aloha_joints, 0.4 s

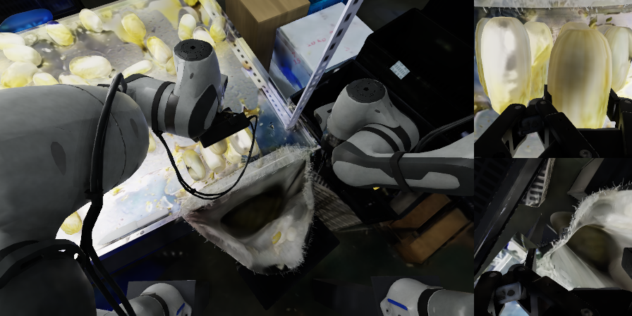R joints 10 9 19 -138 -11 141 -30, 421 -147 103, -4 -9 -100, -92 39 0, 88. L joints -9 4 -9 -135 0 139 -45, 485 208 160, 0 -1 -100, -47 88 -1, 53. Camera 132 140 830, 38 -1 -92, -2 -100 0
[-0.164, 0.068, -0.149, -2.351, 0.002, 2.421, -0.789, 0.61, 0.166, 0.150, 0.329, -2.416, -0.184, 2.469, -0.515, 1.00]

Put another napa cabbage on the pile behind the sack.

[-0.180, 0.173, -0.156, -2.327, 0.036, 2.489, -0.794, 0.15, 0.081, 0.105, 0.285, -2.530, -0.189, 2.578, -0.768, 1.00]
